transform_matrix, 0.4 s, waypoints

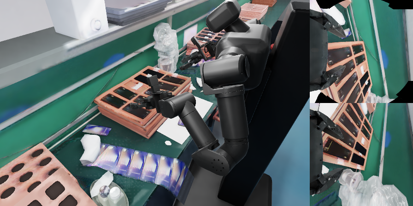R 367 -322 210, 77 23 -59, 27 -96 -4, 108. L 410 144 200, 83 -28 -48, -37 -92 -10, 108. Camera -60 831 839, 37 -69 -62, -88 -47 0
right matrix: 0.578 0.265 0.771 0.367 0.129 -0.963 0.235 -0.322 0.806 -0.036 -0.591 0.210; gripper: 0.108
left matrix: 0.411 -0.372 0.832 0.410 -0.260 -0.923 -0.284 0.144 0.873 -0.100 -0.477 0.200; gripper: 0.108

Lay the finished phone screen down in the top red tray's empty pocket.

left matrix: 0.425 -0.720 0.548 0.292 -0.582 -0.681 -0.443 0.033 0.693 -0.131 -0.709 0.169
